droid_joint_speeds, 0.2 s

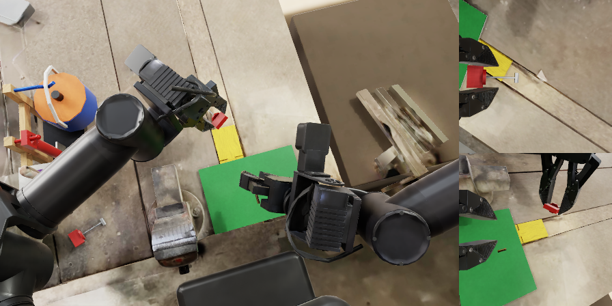R joints -101 -56 122 -157 -139 -39 -64, 331 -68 130, 45 25 -86, -24 -89 -39, 31. L joints -75 26 -78 -90 167 -4 76, 496 -26 90, 6 -30 -95, 53 -80 28, 33. Camera 206 16 890, 24 -6 -97, -26 -97 0

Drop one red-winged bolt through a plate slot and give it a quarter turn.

[0.03, -0.15, -0.16, 0.01, -0.05, -0.22, 0.20, 0.71, 0.20, 0.19, 0.19, -0.46, 0.21, -0.52, -0.04, 1.00]
